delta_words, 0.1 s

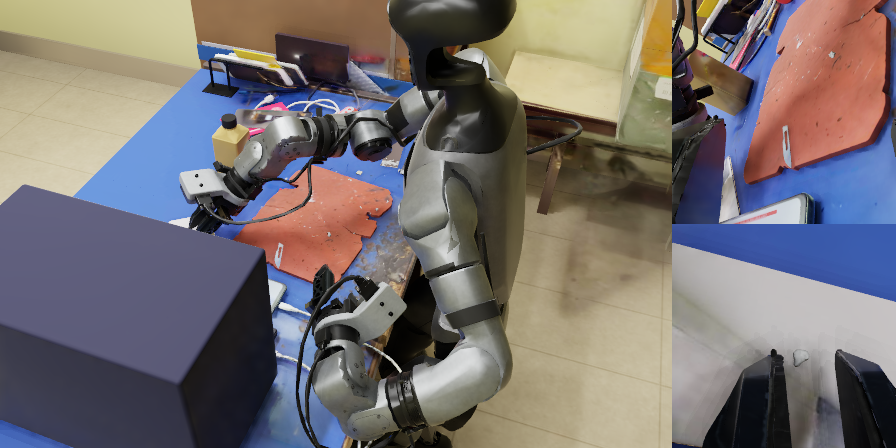R -229 761 807, -67 72 -18, -45 -20 87, 16. L 2 697 629, -1 14 99, 58 81 -11, 56. Camera 783, 0 68 73, 100 0 0

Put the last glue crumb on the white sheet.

R left 1 up 4 near 4 tipaway 1 ccw 1 tipleft 1 open 1 L right 0 tipaway 0 close 1
